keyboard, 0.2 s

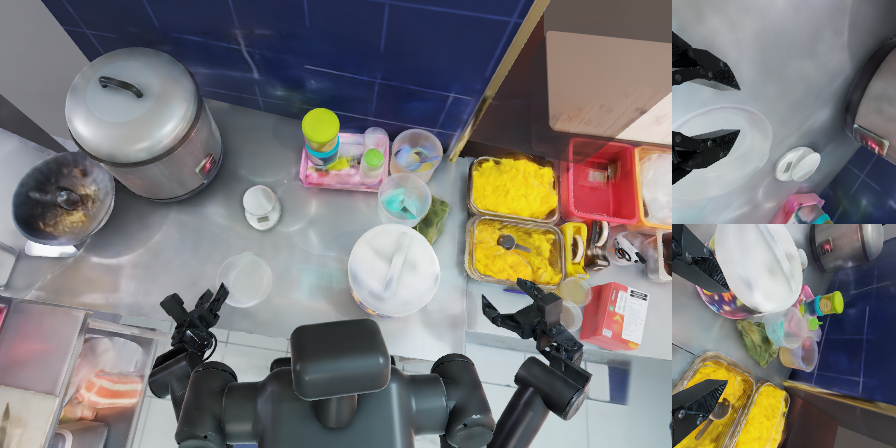R 434 1150 209, -35 59 73, 91 2 41, 103. L -367 1390 238, 9 67 73, 86 -42 28, 52. Camera 1452, 1 95 31, 100 -1 0

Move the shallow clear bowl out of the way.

L> f7 w7 x1
